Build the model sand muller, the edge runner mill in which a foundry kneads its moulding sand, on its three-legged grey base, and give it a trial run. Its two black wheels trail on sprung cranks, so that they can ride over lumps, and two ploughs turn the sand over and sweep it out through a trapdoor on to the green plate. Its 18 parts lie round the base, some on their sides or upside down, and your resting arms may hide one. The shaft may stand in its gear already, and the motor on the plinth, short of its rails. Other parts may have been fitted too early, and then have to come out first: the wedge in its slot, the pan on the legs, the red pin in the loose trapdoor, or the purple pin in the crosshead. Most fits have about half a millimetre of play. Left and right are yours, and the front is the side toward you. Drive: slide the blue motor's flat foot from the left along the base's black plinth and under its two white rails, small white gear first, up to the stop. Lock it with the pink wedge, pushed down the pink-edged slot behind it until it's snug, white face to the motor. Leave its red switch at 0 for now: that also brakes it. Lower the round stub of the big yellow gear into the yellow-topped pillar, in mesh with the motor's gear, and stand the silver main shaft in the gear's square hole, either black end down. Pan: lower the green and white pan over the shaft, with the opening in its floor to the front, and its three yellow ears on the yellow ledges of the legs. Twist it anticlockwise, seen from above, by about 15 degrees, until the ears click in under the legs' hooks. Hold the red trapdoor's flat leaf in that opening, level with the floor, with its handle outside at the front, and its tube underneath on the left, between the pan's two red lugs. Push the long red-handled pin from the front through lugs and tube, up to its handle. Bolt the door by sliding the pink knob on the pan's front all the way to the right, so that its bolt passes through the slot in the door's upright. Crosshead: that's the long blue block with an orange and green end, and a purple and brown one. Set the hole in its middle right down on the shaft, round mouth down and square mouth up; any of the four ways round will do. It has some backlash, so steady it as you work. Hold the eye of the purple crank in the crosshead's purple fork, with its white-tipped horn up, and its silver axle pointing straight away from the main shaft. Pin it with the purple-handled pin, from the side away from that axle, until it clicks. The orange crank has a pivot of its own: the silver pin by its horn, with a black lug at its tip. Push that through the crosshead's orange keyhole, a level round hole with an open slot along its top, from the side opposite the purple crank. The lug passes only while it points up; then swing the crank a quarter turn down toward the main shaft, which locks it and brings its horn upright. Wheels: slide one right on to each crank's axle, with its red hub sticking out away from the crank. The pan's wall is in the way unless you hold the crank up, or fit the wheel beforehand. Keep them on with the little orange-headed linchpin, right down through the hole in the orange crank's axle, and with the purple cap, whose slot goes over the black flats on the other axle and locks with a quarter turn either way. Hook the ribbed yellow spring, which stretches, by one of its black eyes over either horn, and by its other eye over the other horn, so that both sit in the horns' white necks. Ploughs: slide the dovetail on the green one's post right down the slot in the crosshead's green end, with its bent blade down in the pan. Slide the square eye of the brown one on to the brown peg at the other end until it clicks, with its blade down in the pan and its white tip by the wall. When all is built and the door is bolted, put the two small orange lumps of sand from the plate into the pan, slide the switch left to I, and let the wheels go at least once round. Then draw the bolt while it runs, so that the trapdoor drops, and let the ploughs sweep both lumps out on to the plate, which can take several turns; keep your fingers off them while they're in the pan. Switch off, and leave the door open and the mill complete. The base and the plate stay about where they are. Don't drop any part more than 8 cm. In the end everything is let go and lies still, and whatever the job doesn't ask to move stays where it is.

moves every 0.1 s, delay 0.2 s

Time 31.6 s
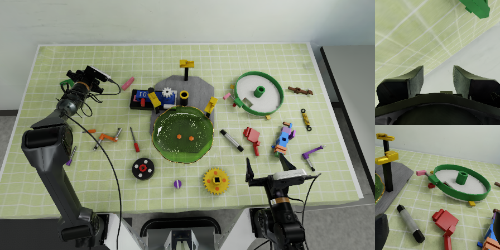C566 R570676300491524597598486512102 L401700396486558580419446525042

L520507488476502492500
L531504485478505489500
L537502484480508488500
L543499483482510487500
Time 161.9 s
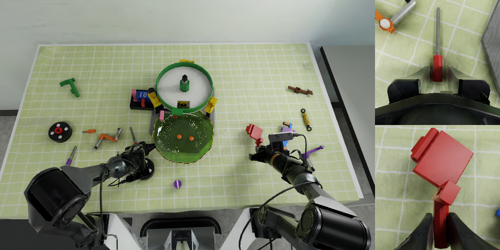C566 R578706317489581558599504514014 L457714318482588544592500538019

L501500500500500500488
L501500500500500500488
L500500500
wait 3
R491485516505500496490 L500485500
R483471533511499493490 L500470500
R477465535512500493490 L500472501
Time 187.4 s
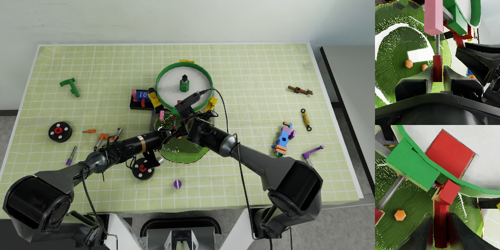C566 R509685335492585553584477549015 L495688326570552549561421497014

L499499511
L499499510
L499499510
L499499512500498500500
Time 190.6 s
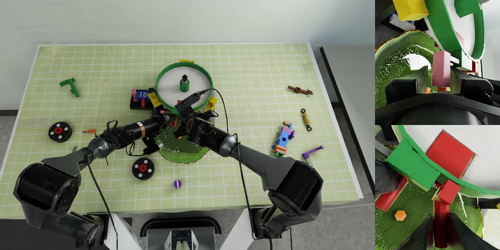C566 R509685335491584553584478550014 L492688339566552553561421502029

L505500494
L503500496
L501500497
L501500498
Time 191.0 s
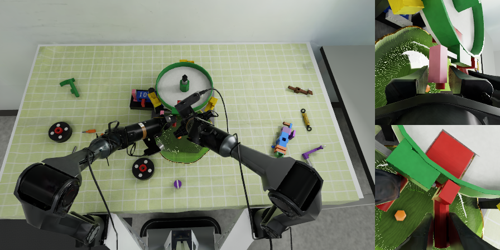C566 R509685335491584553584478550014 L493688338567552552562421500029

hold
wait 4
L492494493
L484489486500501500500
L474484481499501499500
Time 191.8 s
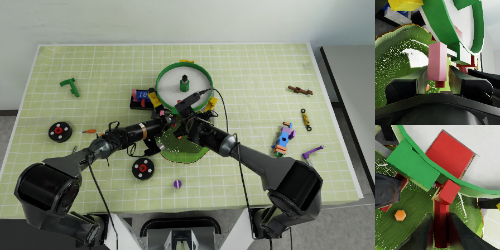C566 R509685335492585553584477549014 L493688337568553551561421500029

L468481480498501498500
L475485485
L476488490496497494471
L474491495493494489471
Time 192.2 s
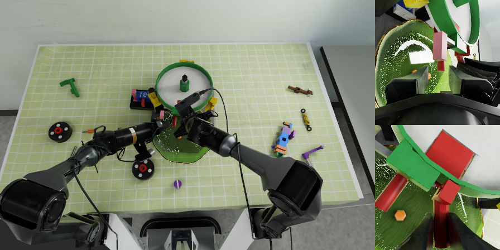C566 R509685335492585553584477549014 L486683330569553549560420500029

L475491502491491484486
L478491508492489482500
L482491513494489481500
L483492518495488481500
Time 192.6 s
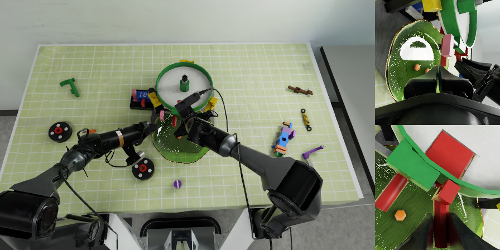C566 R509685335492585553584477549014 L479681328572548550550414510000

L491496520496490485500
L498500519498492490500
L500501515499495494500
L503501512500497497500
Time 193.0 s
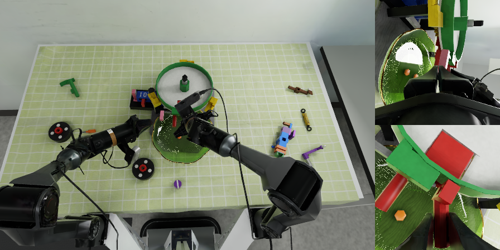C566 R509685335492585553584477549014 L475679332574537555532407520000

L506500511
L507500511
L506501511
L505502512
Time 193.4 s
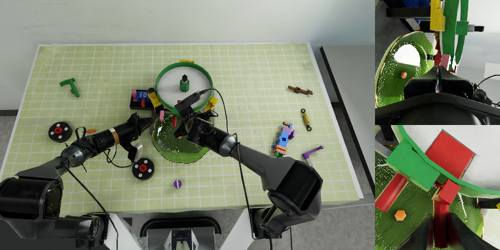C566 R509685335492585553584477549014 L476680334575535556528406522000

L505502512
L502502511
L500501509
L498501508
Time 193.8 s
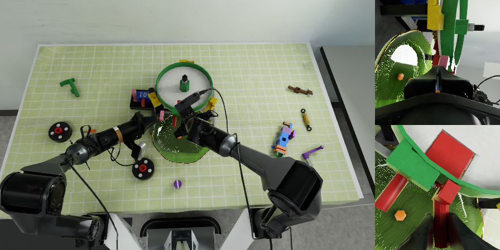C566 R509685335492585553584477549014 L479681336575534556527406522000

L498501507
L497501507
L497501507
L498500506
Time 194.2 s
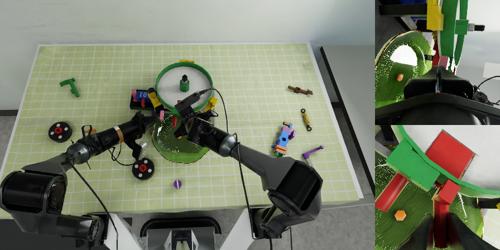C566 R509685335492585553584477549014 L479681336575534556527406522000

L498500504
L499500502
hold
L503500500
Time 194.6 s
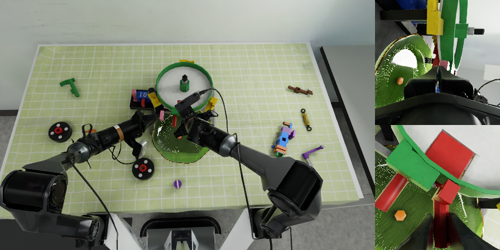C566 R509685335492585553584477549014 L478681338574535558527406521000

L506500500
L508500499
L509500499
L509500499
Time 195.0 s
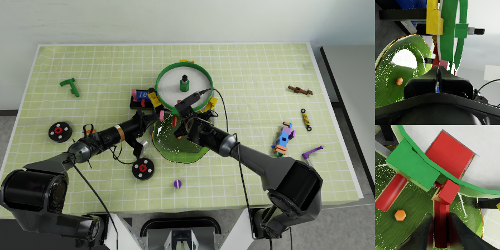C566 R509685335492585553584477549014 L479681338574535558527406521000

L509499499
L510499498
L511499498
L511499498
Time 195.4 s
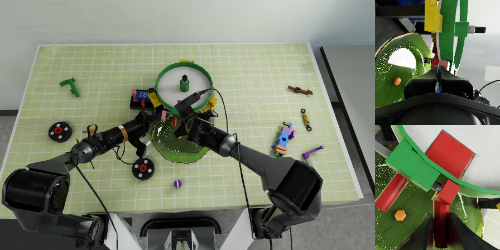C566 R509685335492585553584477549014 L482681338573535558527406522000

L511499498
L511499498
L510499498
L510498497501502499500
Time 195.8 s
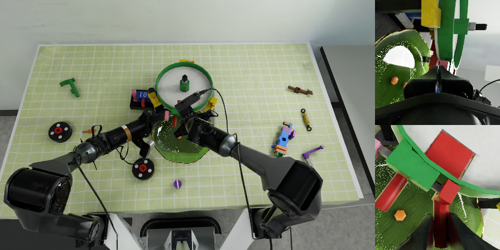C566 R509685335492585553584477549014 L485681338573535558527406522000

L510497497501503498500
L509496496502503498500
L508496496501502499500
L507496496501502499500
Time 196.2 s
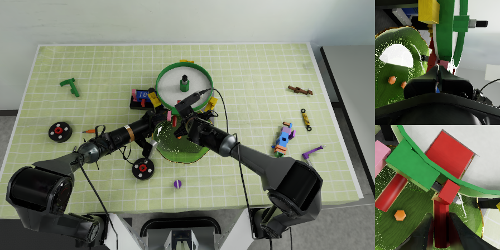C566 R509685335492585553584477549014 L487681338573535558528406522000

L507496496501503498500
L507496495501503498500
L507496495501503498500
L507496495501503498500
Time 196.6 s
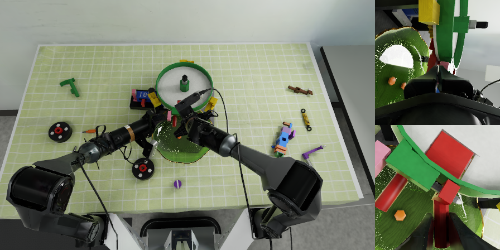C566 R509685335492585553584477549014 L487681338573535559527406522000

L507496495501503498500
L506496496501503499500
L501498497500501499500
L495500499500500500500
L489498496
L484497494499499500500
L483498494
L482498494498497501500
L482499495499497501500
L483499496499497501500
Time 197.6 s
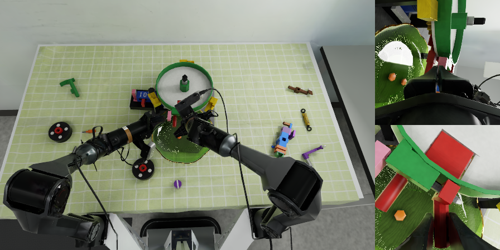C566 R509685335492585553584477549014 L485680336575534557527406521000

L484499496499497501500
L484499496499497501500
L484499496498497501500
L485499497498498501500
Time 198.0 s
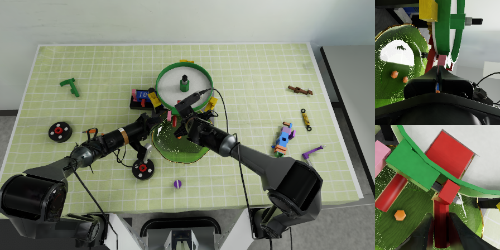C566 R509685335492585553584477549014 L483679334575534557527406520000

L488501498498498501500
L490502499499497501500
L490502500499497501500
L490502501499497501500
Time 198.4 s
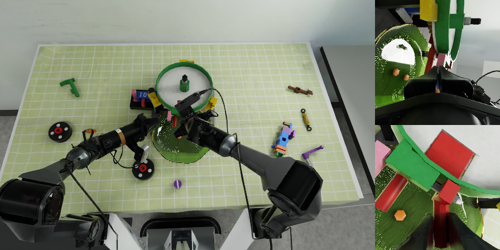C566 R509685335492585553584477549014 L481678333575534557527406521000

L491501502499497501500
L493501501
L495502500
L496503500
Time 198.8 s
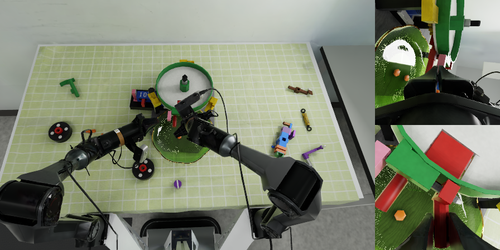C566 R509685335492585553584477549014 L480678333574534558527406521000

L497503500
L499502501
hold
hold
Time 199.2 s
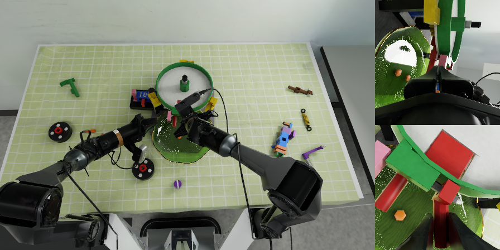C566 R509685335492585553584477549014 L479678333574535558527406522000

hold
R500500500500500500517
R500500500500500500517
R500500500500500500512
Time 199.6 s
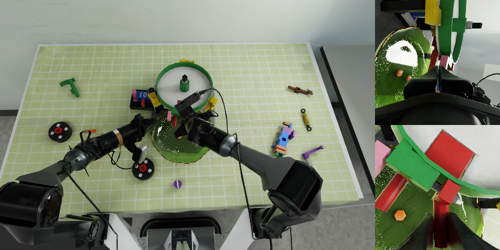C566 R509685335492585553584477549016 L479679333573535558527406523000

hold
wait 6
R501490493 L494482506501495499500
R502481487 L488464511501490497500
R509472482 L479459517501484494500
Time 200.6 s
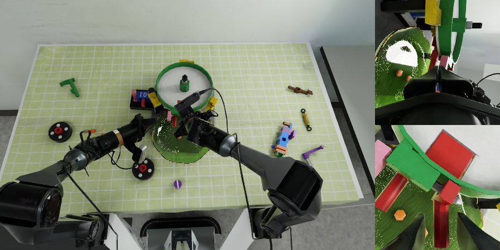C566 R509685335492585553584477550029 L479678333573535559527406523000

R514468479499501501500 L473463519501480492500
R525479487498503503500 L472474517500480493500
R534493495497504504500 L472478515500481492500
R539504500496505504500 L474482512499483492500
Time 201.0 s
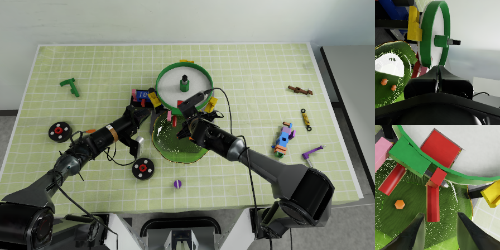C566 R513677331493585553585477548029 L473667338564531570519405525000

R539508502497506504535 L475485510499484492500
R538509503499506506535 L475488507499485492500
R538509504500506507521 L474489506498485493500
R526506503501504505500 L481493504499489495500
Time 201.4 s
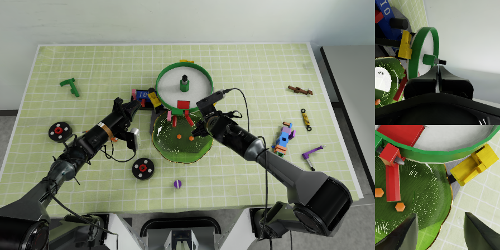C566 R527678331495587549589482542052 L465660342552526581506404526000

R525506502502504505500 L480495502498489495500
R530507501502506506500 L479494501498488493500
R537509501502508507500 L475493501498486492500
R526505500502506505500 L481496501498489494500
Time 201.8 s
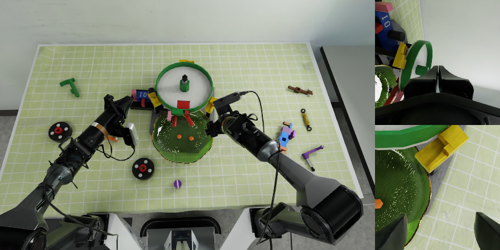C566 R538681333494587549592486535064 L458657343542524587497404528000

R526505498503506505500 L480497500498490494500
R530506497504507506500 L479497498498489494500
R537508496505509506500 L476496497497487492500
R525505498504506505500 L481498498498490494500
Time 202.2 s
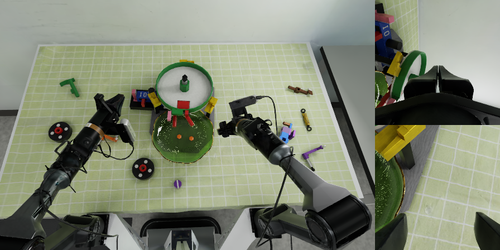C566 R549684333495586550596490526064 L452655344533522592486405528000

R525504496505507504500 L481500497497490494500
R530505494506509504500 L480500495497490493500
R537507492507511504500 L477500494497488491500
R526505494506508503500 L483501495498491493500
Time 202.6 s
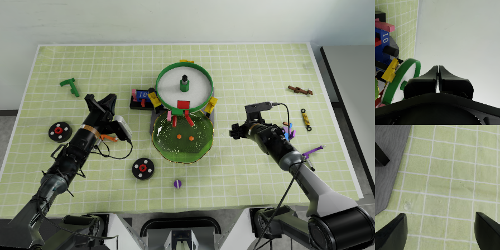C566 R560687331496585553599494516064 L446653343523522595476407528000

R525504493507508503500 L483502495497491493500
R529505491507510503500 L482502493496490492500
R535507488508512502500 L479502492496489491500
R525505491507509502500 L484503493497492493500
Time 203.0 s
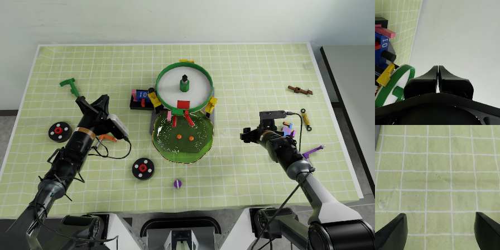C566 R571690329500582557600497504064 L440653342515523596465410527000

R525505490507509501500 L485504492497492492500
R528505487508511500500 L485505490496491490500
R533507483508514500500 L483506489495490489500
R533509480509515499500 L483507488495489488500
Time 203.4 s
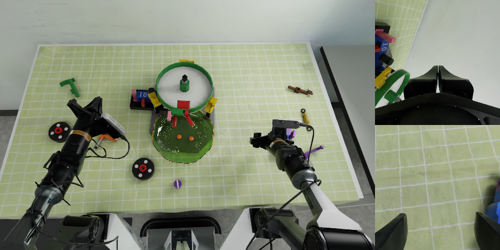C566 R581694325506580560600499492064 L435653339507525596454415526000

R533509479509515498500 L484508487495490488500
R531509480508514497500 L485508487495491488500
R526516482507512496500 L487510485495490485500
R521523483507510496500 L488511483494490483500
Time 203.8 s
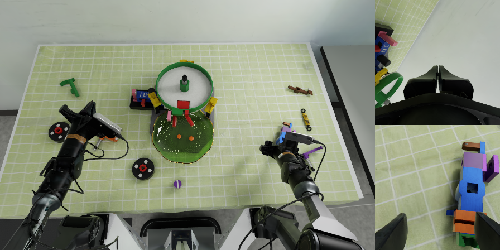C566 R593698317517576563597500474064 L430654336500529596440423524000

R515521487505508497500 L491510486495492486500
R508510494504504498500 L493511485495492485500
R504501499503502498500 L494512483494492483500
L497513480494492480500
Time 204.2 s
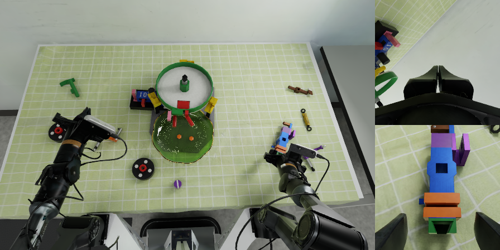C566 R599705312526572565593499464064 L427657331496535594426436520000

L500513479494493478500
L505512479494494476500
L508511480494494475500
L510509482495496476500
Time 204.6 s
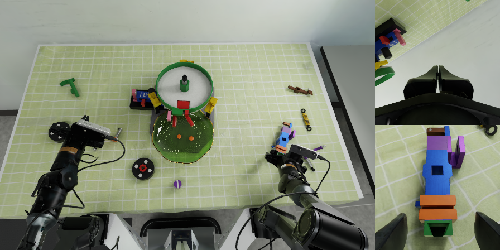C566 R600705312528570565593499463064 L426659325496540591412455517000

L511508484497497479500
L510506487498498483500
L509504490498499486500
L508503492499500488500
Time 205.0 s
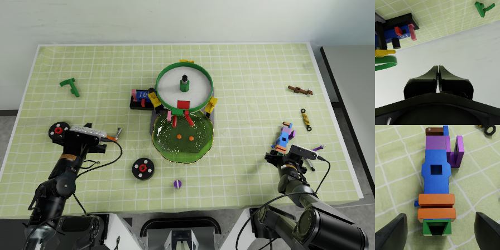C566 R600705312528570566593498462064 L430661320502544590403478513000

L508503493499500490500
L508502493499501491500
L507502493499501491500
L506503494499501493500
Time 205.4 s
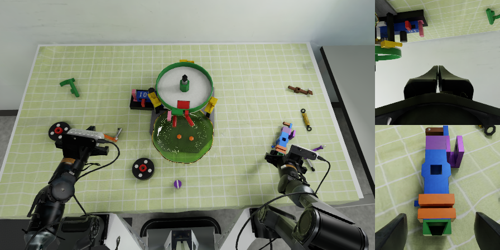C566 R600705312528570566593498462064 L433661317508543590401493512000

L504503496500501497500
L502503497
L500503498
L500503499
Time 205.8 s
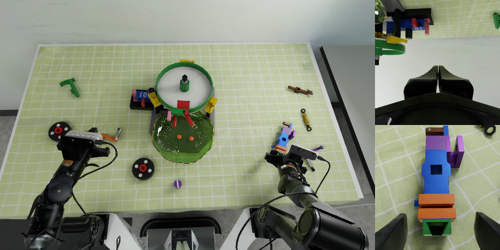C566 R600705312528570566593498462064 L434661316511543590401500512000

L500503499
L500502499
hold
hold
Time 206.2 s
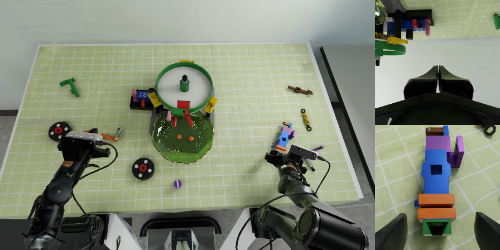C566 R600705312528570566593498462064 L435662316512543590401500513000

hold
R500504505
R500507509501500501500
R501504509
R503503510
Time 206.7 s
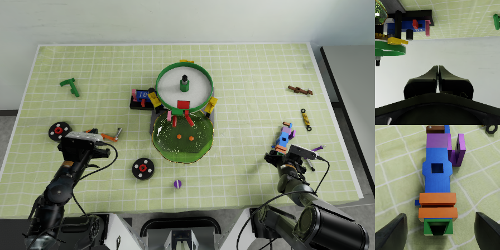C566 R600706312528571565593498462064 L435662316512543590401500513000

R503503511
R503503512
R503499511
R504499510
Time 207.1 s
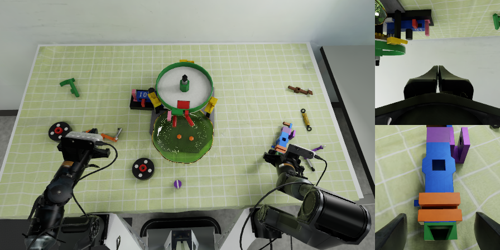C566 R600709314528571564593498462064 L434662316511543590401500512000

R504500510
R504501511
R504501511
R503499510
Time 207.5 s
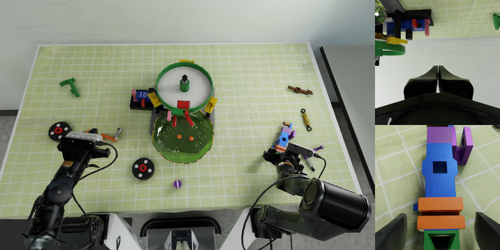C566 R600711315527571565593498463064 L434662316511543590401500512000

R503497508
R502496506
R502496506
R502496505
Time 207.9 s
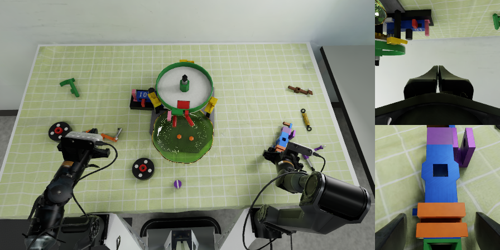C566 R601711317527571565593498463064 L434662316511543590401500512000

R502496505
R502497504
R501498502
hold
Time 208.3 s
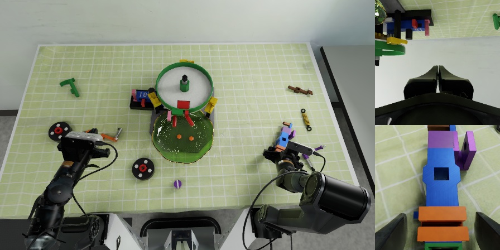C566 R601711318527570566593499463064 L434662316511543590401500512000

hold
hold
R500499501500500500460
R500499501500500500460
R500500500500500500460
